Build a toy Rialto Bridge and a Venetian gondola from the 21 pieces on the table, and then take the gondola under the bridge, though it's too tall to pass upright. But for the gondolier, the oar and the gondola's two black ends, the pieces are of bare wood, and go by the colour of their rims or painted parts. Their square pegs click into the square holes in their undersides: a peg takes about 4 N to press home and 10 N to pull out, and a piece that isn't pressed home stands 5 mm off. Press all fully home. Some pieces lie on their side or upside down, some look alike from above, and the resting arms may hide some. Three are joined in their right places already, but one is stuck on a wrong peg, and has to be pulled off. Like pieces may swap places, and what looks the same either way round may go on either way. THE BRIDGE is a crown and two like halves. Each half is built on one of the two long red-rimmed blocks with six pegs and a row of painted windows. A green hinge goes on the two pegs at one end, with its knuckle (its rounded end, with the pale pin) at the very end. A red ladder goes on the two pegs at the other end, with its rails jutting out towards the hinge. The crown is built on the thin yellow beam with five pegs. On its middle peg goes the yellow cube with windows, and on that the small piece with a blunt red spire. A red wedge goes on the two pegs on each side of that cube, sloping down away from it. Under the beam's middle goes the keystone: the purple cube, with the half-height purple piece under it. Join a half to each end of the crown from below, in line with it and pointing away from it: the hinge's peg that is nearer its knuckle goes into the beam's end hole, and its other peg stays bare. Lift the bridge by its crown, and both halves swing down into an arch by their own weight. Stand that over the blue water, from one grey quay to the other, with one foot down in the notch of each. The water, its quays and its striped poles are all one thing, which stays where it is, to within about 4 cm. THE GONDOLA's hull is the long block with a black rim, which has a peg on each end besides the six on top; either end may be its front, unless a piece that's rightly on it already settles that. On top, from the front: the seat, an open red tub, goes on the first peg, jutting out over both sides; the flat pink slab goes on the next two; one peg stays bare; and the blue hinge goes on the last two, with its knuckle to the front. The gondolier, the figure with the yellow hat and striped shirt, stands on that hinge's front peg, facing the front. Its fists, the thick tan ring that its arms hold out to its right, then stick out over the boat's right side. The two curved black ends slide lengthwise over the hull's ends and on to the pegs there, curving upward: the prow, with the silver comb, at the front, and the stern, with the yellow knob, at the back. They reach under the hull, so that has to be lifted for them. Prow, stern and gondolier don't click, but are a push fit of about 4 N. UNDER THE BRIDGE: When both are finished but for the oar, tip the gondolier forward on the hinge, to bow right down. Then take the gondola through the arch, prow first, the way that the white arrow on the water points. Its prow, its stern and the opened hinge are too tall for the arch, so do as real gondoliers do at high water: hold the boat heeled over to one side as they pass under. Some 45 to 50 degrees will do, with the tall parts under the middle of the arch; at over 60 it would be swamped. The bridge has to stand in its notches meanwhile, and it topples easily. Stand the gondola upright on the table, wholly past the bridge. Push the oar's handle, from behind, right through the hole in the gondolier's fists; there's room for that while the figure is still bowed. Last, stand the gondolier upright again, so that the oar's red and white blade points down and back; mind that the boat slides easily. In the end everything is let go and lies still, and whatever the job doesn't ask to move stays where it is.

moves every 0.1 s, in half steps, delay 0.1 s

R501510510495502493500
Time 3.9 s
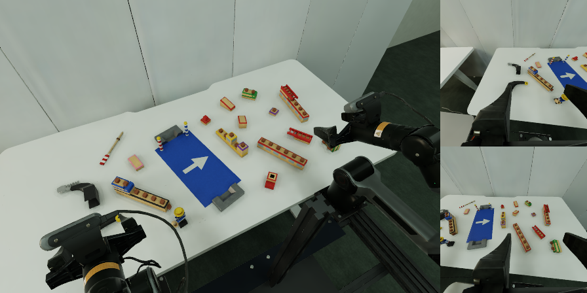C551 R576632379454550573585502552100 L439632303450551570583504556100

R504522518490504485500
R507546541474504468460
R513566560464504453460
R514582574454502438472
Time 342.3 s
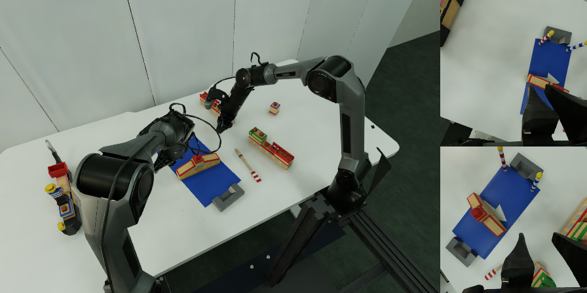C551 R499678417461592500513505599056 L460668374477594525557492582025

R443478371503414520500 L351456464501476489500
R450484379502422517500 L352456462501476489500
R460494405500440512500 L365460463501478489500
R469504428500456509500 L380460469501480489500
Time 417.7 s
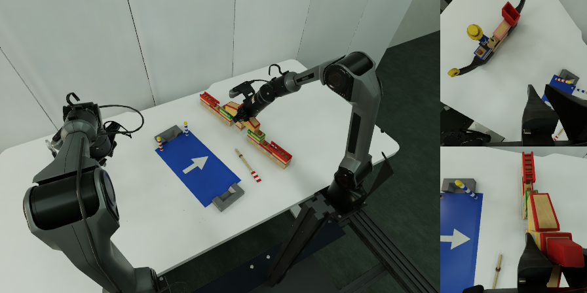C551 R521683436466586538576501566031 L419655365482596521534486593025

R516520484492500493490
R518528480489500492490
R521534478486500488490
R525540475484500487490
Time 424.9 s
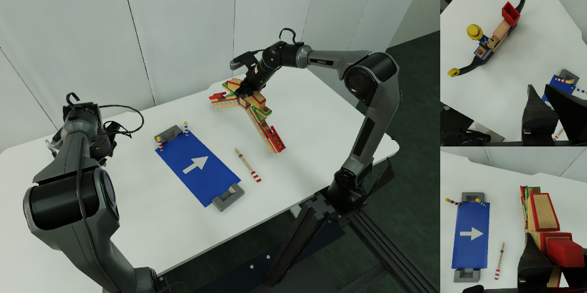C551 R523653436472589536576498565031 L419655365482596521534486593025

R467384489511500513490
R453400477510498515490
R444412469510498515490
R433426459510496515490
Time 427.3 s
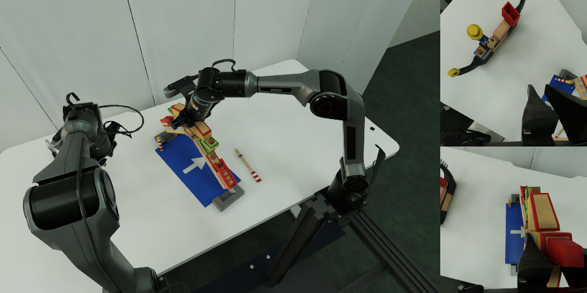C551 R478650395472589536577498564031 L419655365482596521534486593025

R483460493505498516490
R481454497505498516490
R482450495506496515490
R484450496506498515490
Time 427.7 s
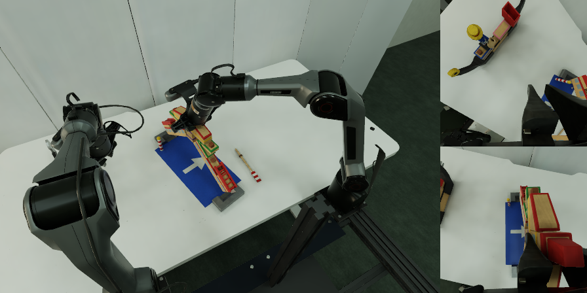C551 R479651395472589537578499563031 L419655365482596521534486593025

R484450496506498515490
R484450496506496515490
R484450496506496515490
R484450496506496515490
R484450496506498515490
R484452496506496515490
R484452496506496515490
R484452496504496514490
R484450496504496514490
R484450496505498516490
R484450496503498515490
R484452496504498514490
R484450496506496515490
R484450496506496515490
R484450496504496514490
R484450496504496514490
R484450496505498516490
R484450496503498515490
R484450496504498514490
R484450496506496515490
R484454496503496515490
R483458493503496515490
R484464491502496517490
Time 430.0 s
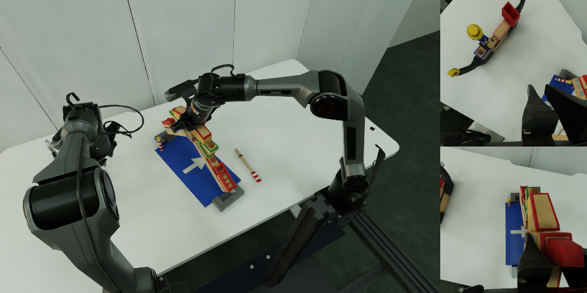C551 R478652395472588537578499563031 L419655365482596521534486593025

R483470489502496517490
R483468489501496519490
R482462490501498519490
R481456492504498518490
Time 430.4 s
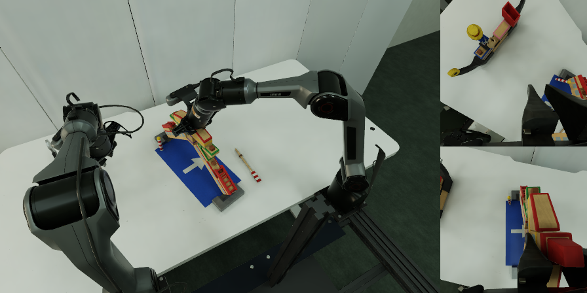C551 R479655394471589536577499564031 L419655365482596521534486593025

R481452494504498518490
R482456495504498518490
R482458495505496516490
R482464495505496516490
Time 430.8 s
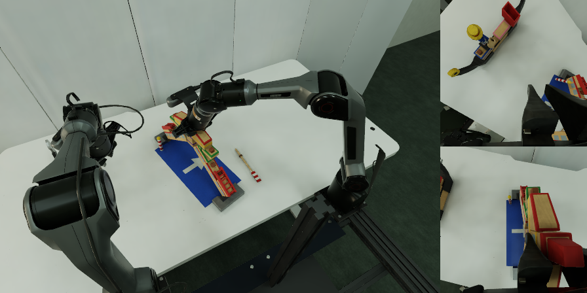C551 R479657394470589535577500563031 L419655365482596521534486593025

R484466496505496516490
R484468496504498514490
R484466496504498514490
R487470495503498511490
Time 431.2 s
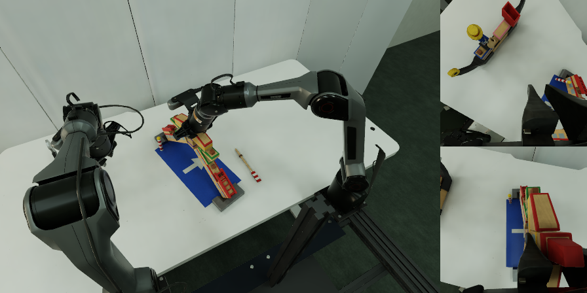C551 R479658394470589536577501564031 L419655365482596521534486593025

R489476494501498510490
R493480492501498507490
R496486491500500504490
R499488490
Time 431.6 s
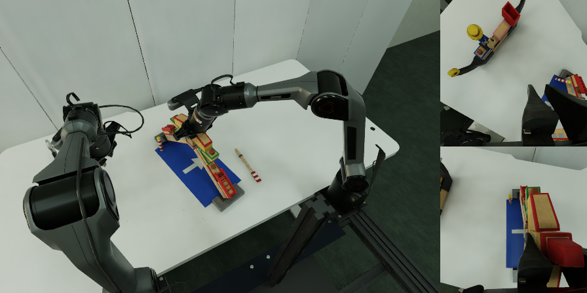C551 R479659394470588536577501564031 L419655365482596521534486593025

R501494489499500502490
R503498490
R503502490498500499490
R503500490
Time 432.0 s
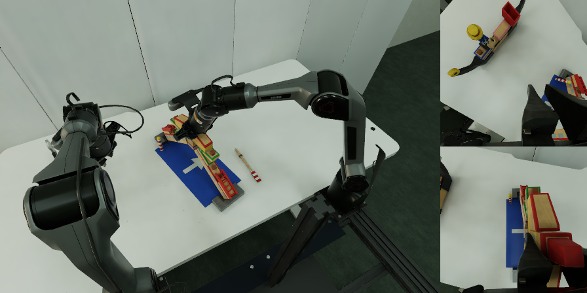C551 R479659394470588536577501564031 L419655365482596521534486593025

R503500490
R503500490
R503500490
R503500490
R503500490
R503500490
R503500490
R503500490
R502502492
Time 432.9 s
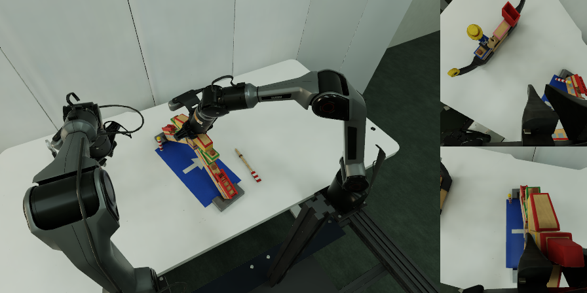C551 R479659394469588536577501564031 L419655365482596521534486593025

R502502492
R502502492
R502500492
R502500492
R502502492
R502502492
R502500492
R502502492
R500502491
R502502492
R502502492
R500502491
R500502491
R502502492
R502502492
R502502492
R500502491
R497498496 L491500495499504502500
R497494501500500500490 L482500490499510502500
R494490506501500503490 L461502476495522502481
R490486510502500505490 L444504465494532503481
R491486509503500504514 L425504454490546506492
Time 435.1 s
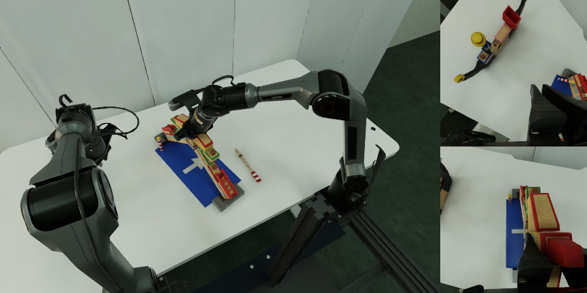C551 R479659394469588536577501564031 L414656362483596521543488590003

R491488509503500504513 L413504446487554507500
R492488510503500504523 L403506440485562506500
R491488509503500504513 L398508437484566505500
R492482507503500504506 L405512441485562506500
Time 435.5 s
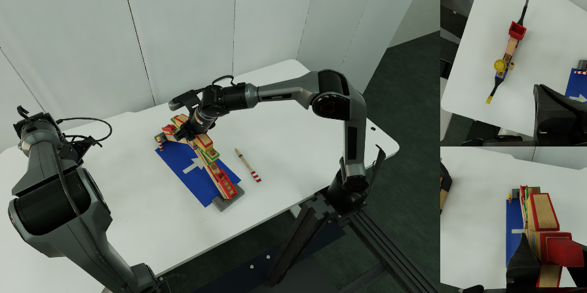C551 R479659394469588536577501564051 L400656354485597520565494576003

R493478505 L413516446486558504500
R495466502503500506500 L437522461489544503500
R495452497504498509500 L454526472491534500500
R497438494503498511500 L476524485496520500500
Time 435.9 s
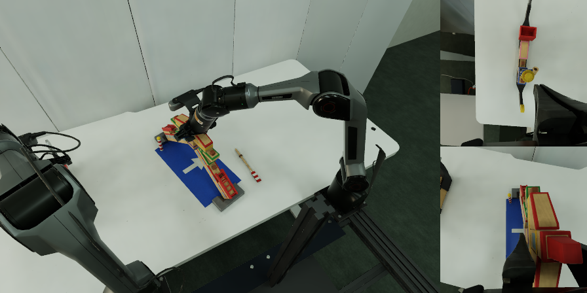C551 R479658393469588536577501564054 L386658345488598517584501554003

R499430490503498511500 L491520495498510499500
R504422489503498511500 L498512499
R506414485501498510500 L500510500
R509412484502500508500 L503512499
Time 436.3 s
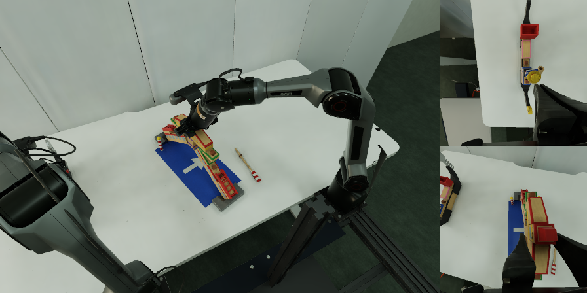C551 R480649391466587537577503564054 L384660344489598517587502549003

R509414487 L503510499
R508430490 L500508500
R506444494 L500506500
R501462498 L500506500
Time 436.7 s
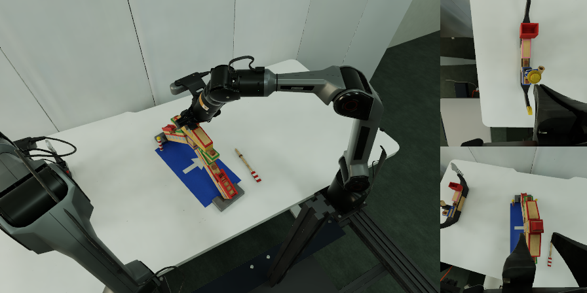C551 R482639388465586537577504564054 L384660343489598517587501549003

R499472502 L500506500
R495478504 L500506500
R494478506 L500506500
R493478505 L500506500
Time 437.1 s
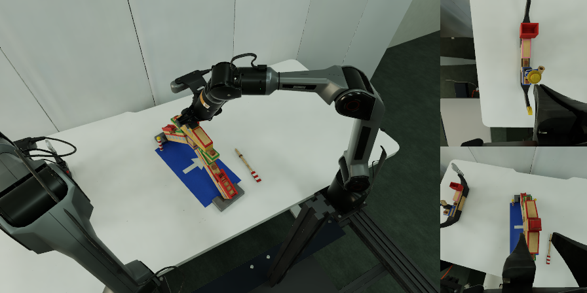C551 R483638387465586537577504564054 L384660344489598517587501549003

R494478506 L500504500
R494480506
R494482506
R495480504
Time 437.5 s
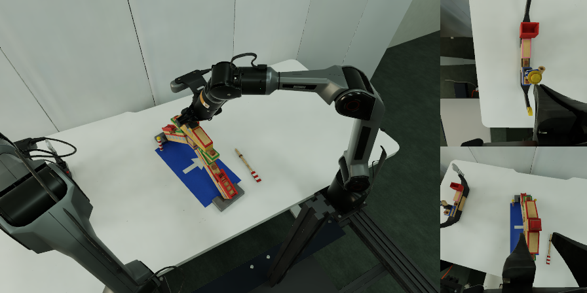C551 R483637387465586537577504564054 L384661344490598517587501549003

R494480506
R494480506
R494480506
R494480506
R495480504
R495484504
R498490504
R498492504
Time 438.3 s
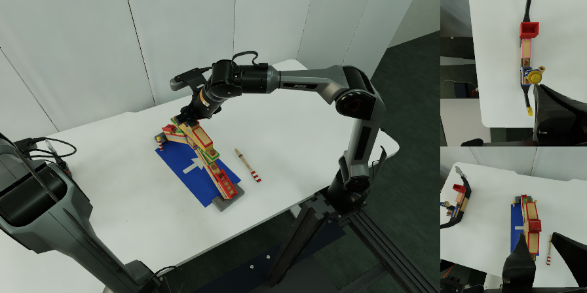C551 R482636387464586537577504564054 L384661344490598517587501549003

R498494504
R500494504
R500494504
R498494504
R500494504
R498494504
R498494504
R498494504
R500494504 L501506498
R500494504 L501510498
R500496504 L501516498
R500496504 L501522498
R500496504 L498522499
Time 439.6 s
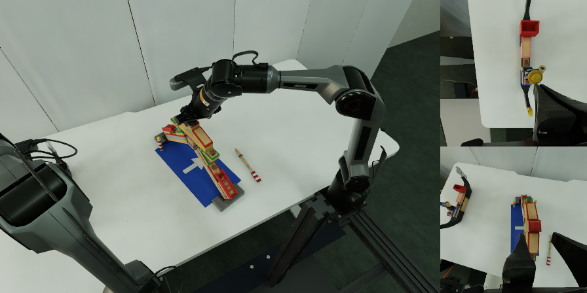C551 R482636387464585537576504564054 L384662343490598516587501548003

R500496504 L499522502
R499496502 L501520498499500497500
R499496502 L505520496497500496500
R499496502 L507522495496500495500
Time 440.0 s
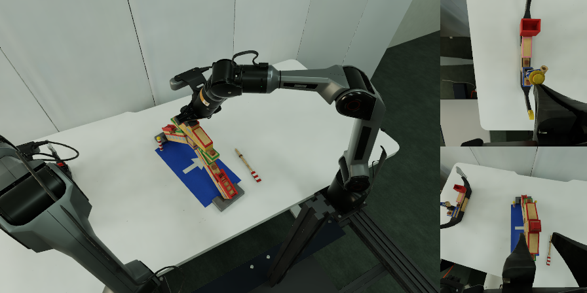C551 R482636387464585537576504564054 L384664343490598517587501548003

R499496502 L508524493494500494500
R499496502 L504522500497500496500
R499496502 L501518507499500497500
L493516521
L485512535
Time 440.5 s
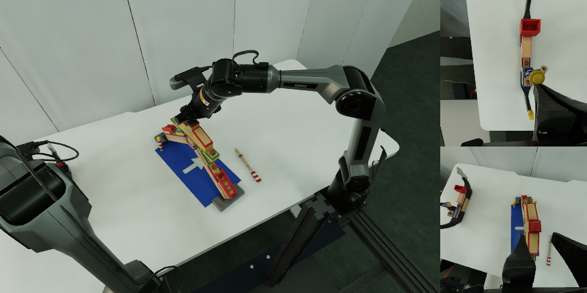C551 R482635387463585537576505564054 L384664344490598517587501549003

L481516542
L484518541
L485524540494498494500
L484526537493498496500
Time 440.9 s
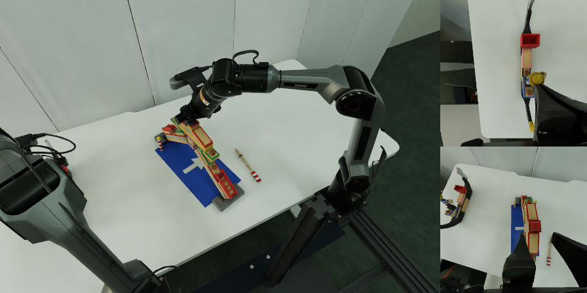C551 R482635387463585537576505564054 L379665351489598519588500548003

L485530535493498496500
L485532531493500496500
L485536528493500496500
L486540526493500496500
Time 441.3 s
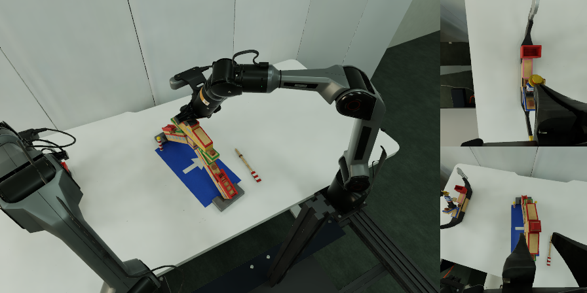C551 R482635387463585537576505564054 L375669359490598519587500549003

L488542526492500498500
L490542526494500499500
L491542525
L492544523
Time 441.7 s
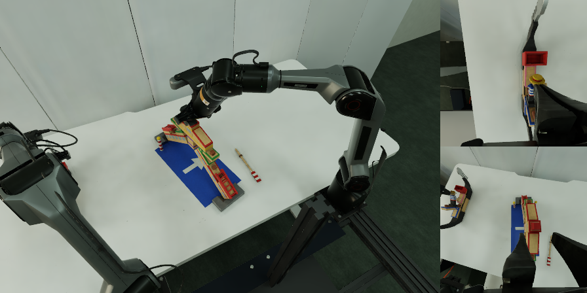C551 R482635387463585537576505564054 L373676363492598516587499549003

L494544519
L490542522
L493534517499500502500
L496528511
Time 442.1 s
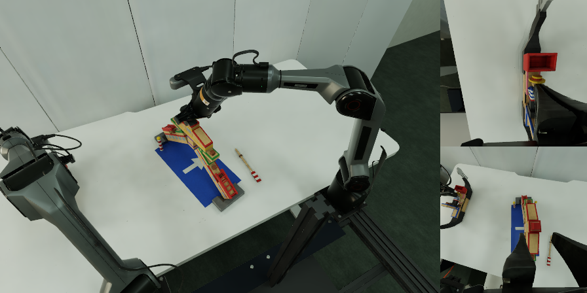C551 R482635387463585537576505564054 L372683365494599514587499549003

L499520506497500501500
L500522504
L500522504
L502522505
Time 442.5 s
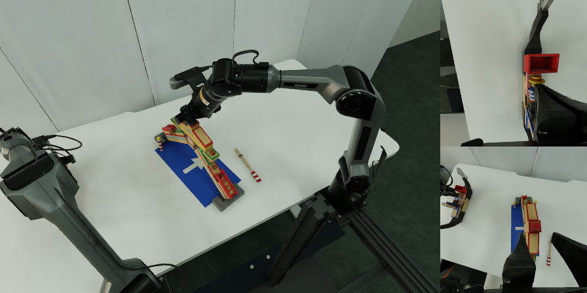C551 R482635387463585537576505564054 L372684365494599514587499549003

L499518506
L498514508
L496504511500500504500
L492494514503500506500
L492474514505500507500
